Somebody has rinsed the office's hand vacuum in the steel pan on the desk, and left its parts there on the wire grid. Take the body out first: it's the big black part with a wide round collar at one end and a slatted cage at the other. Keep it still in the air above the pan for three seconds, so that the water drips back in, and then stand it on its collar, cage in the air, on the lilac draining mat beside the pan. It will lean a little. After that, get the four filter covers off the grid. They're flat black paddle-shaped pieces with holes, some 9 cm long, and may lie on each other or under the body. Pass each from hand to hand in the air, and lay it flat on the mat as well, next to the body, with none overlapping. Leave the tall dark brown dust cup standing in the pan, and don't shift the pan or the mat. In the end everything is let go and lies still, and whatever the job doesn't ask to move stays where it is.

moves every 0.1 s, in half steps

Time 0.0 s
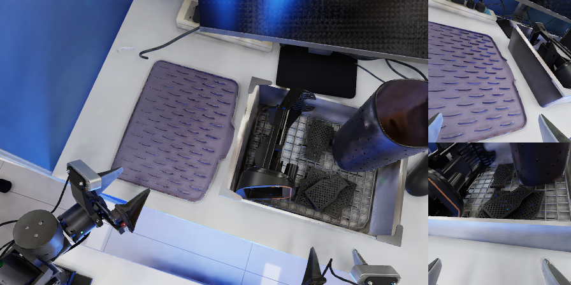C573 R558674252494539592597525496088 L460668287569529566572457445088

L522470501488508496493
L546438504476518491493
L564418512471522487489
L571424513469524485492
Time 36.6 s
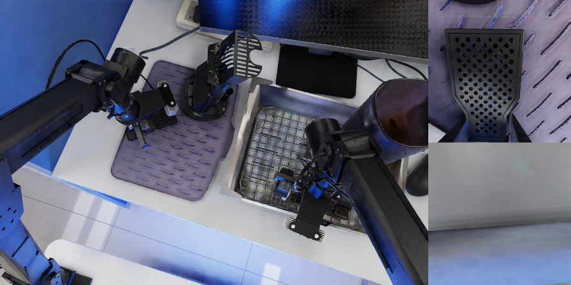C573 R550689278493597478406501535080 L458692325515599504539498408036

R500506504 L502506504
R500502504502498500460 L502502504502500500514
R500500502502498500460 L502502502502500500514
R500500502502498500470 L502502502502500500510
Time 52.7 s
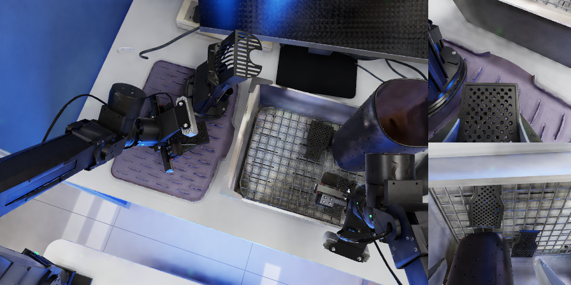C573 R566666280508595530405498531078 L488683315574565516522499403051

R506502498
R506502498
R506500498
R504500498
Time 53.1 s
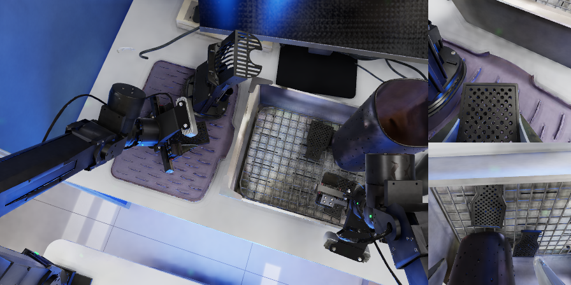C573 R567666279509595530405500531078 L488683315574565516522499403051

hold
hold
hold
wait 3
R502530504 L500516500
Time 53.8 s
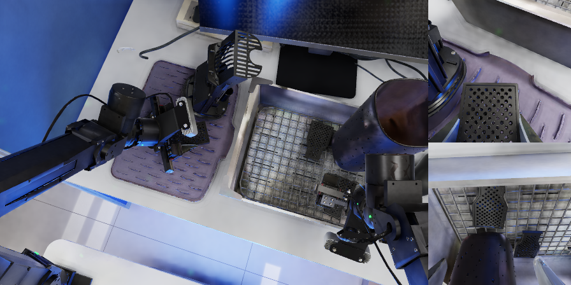C573 R567667279510595529405500531078 L488683315574565516522499402051

R506560506502502500500 L500532500
R506566510 L500534502
R507562516 L502526504
R509566518506502500500 L502520506
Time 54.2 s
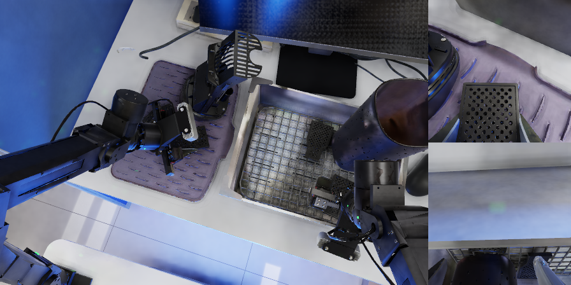C573 R568679280510595529405500532078 L488689314574566515522498403051

R507564514 L502520504
R505548514 L502516504
R505536514506502500500 L502514504
R504520510 L502506504
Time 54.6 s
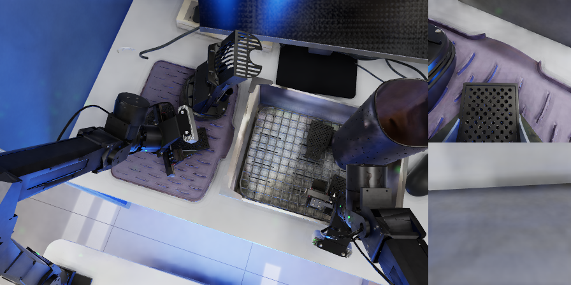C573 R568688281511595530406500533078 L488693315574565515522498402051

R502506506
R502500504502500500460 L500502502500500502514
R502502502500500500460 L500502502500500502514
R502502502500500500471 L500502502500500502510
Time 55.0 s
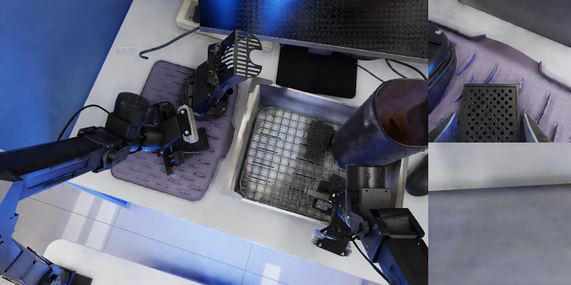C573 R569689281511595530406500533051 L488693315574565515522498402062

R502500502500500500486
R500500502500500500486
R500502502500500500486
hold
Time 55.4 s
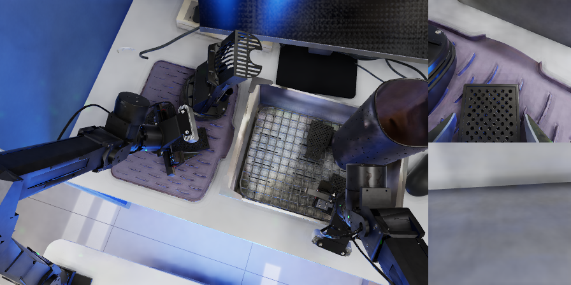C573 R569689281511595530406500533051 L488693315574565515522498402063

R486462503504504506490 L490460494508504494500
R472422505507506514490 L479420487513506485500
R450420514511510526490 L487412482519512475505
R435446519511514534490 L499430478521518471505
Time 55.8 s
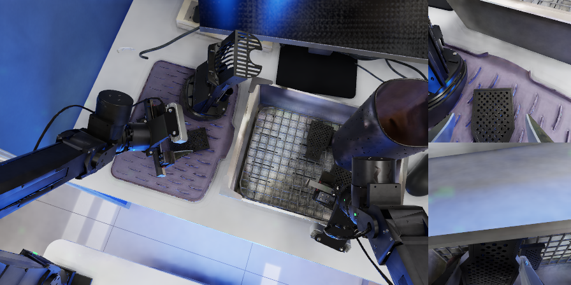C573 R564677284504593536408490537051 L486681313580557518518505402066

R450476510507510526490 L505460482515514479500
R449472514507512528490 L510452488521514479500
R441464520509512534490 L512444488525516475500
R449470518509510528490 L510452490521514479500
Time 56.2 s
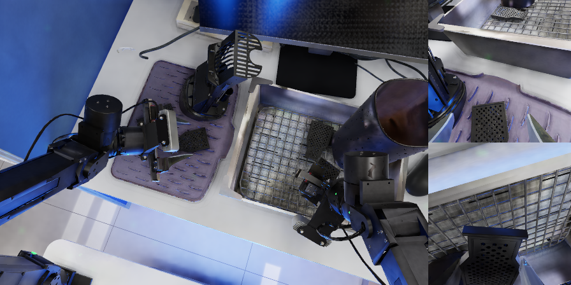C573 R555673287491591540414473543051 L487674310588545517511515402067

R447468516507510530490 L510450490521516477500
R439462518507512536490 L511444486525518475500
R449466514507508530490 L510454488521514479500
R446466512505508532490 L510450490523514481500
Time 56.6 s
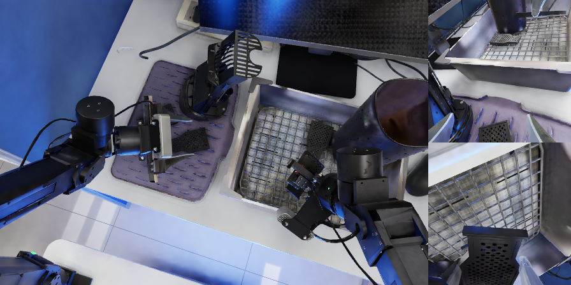C573 R546669289479588543422458547051 L489667309594532514505526404067

R437460514505508538490 L511444486527518477500
R448466512505506530490 L510454488521516481500
R446466508503506532490 L508458488523516483500
R438462508504506540490 L508456488525516481500
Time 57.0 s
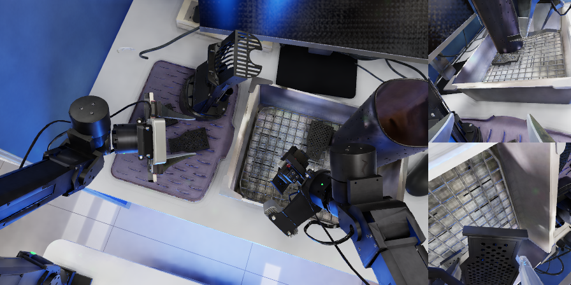C573 R537665291465582546434444550051 L491659307598520509500539408067

R422454509502506548490 L507456486529518479500
R422456507500504550490 L506460488531518479500
R426462503498504550490 L504468488529516481500
R430464503498502550490 L502472490527516483500
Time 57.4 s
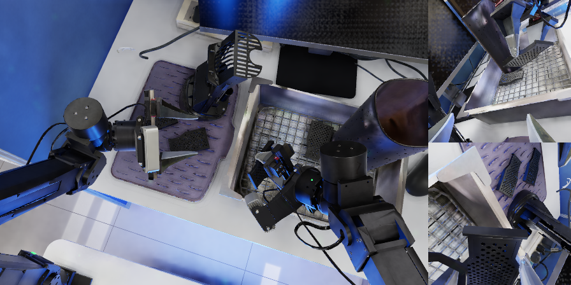C573 R525659292446570547454429553051 L492654305600508501497556417067

R436464506496500548490 L500478490523514485500
R438462510496498550490 L498480490522512487500
R442464510494494550490 L498484492522510489500
R446464510494492548490 L498488492520510491500
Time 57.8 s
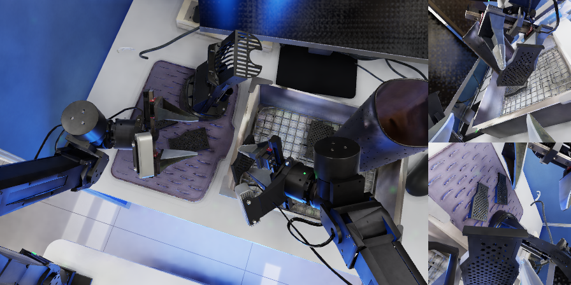C573 R515655295428553545475420555051 L492651304600501494495567425067

R464472505497494532490 L498492494512506494500
R468472503497492530490 L498492496510504494500
R468472501497490534490 L498494496508504496500
R470474501497490532490 L496496496508504496500
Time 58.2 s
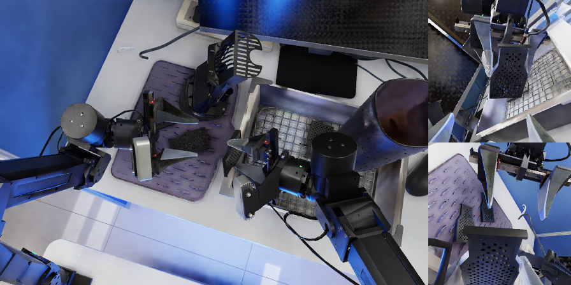C573 R510652296418540541489418557051 L492651303600498491495571430067

R476472499497488528490 L496496498506502496500
R480474499497488526490 L498496498504502498500
R482476497497486526490 L498496498504502498500
R484476497497488522490 L498498498
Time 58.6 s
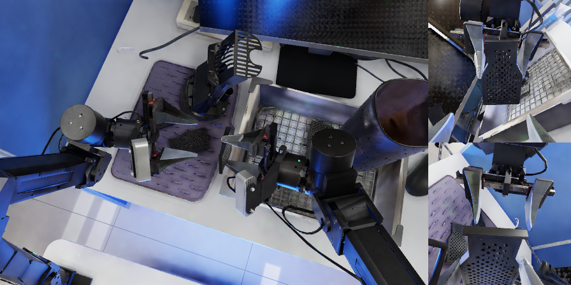C573 R507649297411529536497419558051 L492650303599497490495573432067

R484478493497484524490 L498498498
R484478491495480528490 L498498498502502498500
R486478491497480526490
R492480490499488516490
